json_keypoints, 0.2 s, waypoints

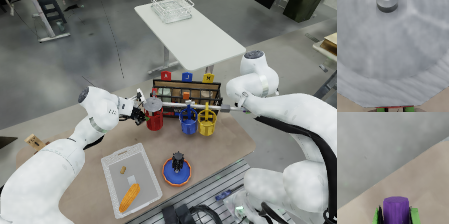R 358 -579 181, -14 -23 -96, -85 52 0, 24. L 555 -93 170, -2 -63 -78, -100 3 0, 17. Camera 21 49 943, 53 -27 -80, -45 -89 0
{"right": {"points": [374.8, -551.9, 296.6, 377.2, -590.9, 181.0, 339.3, -567.6, 180.9]}, "left": {"points": [557.8, -17.8, 263.2, 536.5, -92.5, 169.9, 573.4, -93.7, 169.8]}}

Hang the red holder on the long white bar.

{"right": {"points": [380.6, -545.3, 295.1, 373.0, -577.0, 179.1, 355.5, -566.3, 179.2]}, "left": {"points": [557.9, -18.0, 263.3, 545.0, -92.8, 169.8, 565.0, -93.5, 169.8]}}
